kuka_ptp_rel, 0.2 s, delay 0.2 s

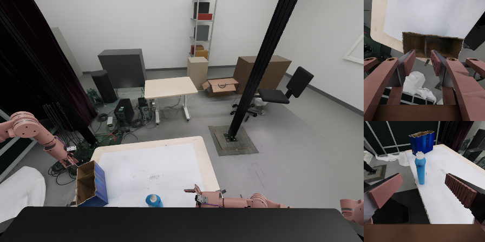R joints -95 75 45 -95 62 22 -58, 241 -7 215, 19 84 -51, 97 -22 -1, 81. L joints -78 -32 95 -117 -61 84 17, 391 577 283, 0 0 -100, -83 -56 0, 32. Torso joints 240. Base. Camera 57 0 916, 74 0 -68, 0 -100 1

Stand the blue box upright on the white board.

R: PTP_REL {A1 0.00, A2 0.00, A3 0.00, A4 0.27, A5 0.42, A6 0.00, A7 -0.50}
L: GRIP(31.7)
SET_torso({t1 -13.5})
